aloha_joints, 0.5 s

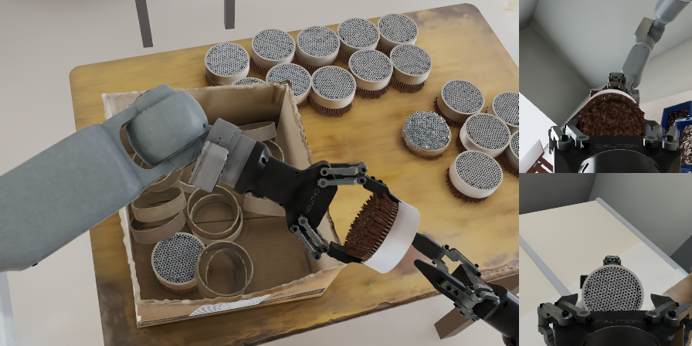R joints -85 21 42 107 109 -17 -54, 423 -212 286, 46 84 30, 71 -14 -69, 101. L joints 152 64 -124 -77 -56 -30 57, 432 -185 294, -37 -91 -18, -63 39 -67, 81. Camera 169 3 870, 51 -5 -86, -1 -100 6
[2.646, 1.124, -2.168, -1.347, -0.970, -0.525, 0.989, 0.80, -1.475, 0.359, 0.727, 1.876, 1.901, -0.289, -0.943, 1.00]

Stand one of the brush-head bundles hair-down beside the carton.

[2.646, 1.124, -2.168, -1.347, -0.970, -0.525, 0.989, 0.40, -1.385, 0.351, 0.642, 1.904, 1.917, -0.267, -0.890, 1.00]
